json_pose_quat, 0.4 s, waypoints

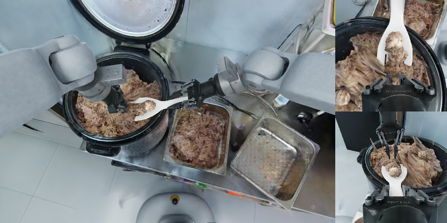R 456 35 322, 2 79 -61, 100 -1 1, 31. L 452 186 290, 9 -20 -98, -99 -7 -8, 16. Camera 180 52 876, 40 -1 -91, -4 -100 0
{"right": {"position": [0.456, 0.035, 0.322], "rotation": [0.308, -0.637, -0.631, -0.318], "gripper": 0.031}, "left": {"position": [0.452, 0.186, 0.290], "rotation": [0.040, 0.725, -0.680, 0.103], "gripper": 0.016}}

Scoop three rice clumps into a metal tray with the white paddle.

{"right": {"position": [0.456, 0.025, 0.314], "rotation": [0.356, -0.613, -0.601, -0.369], "gripper": 0.000}, "left": {"position": [0.452, 0.185, 0.313], "rotation": [0.039, 0.725, -0.680, 0.103]}}
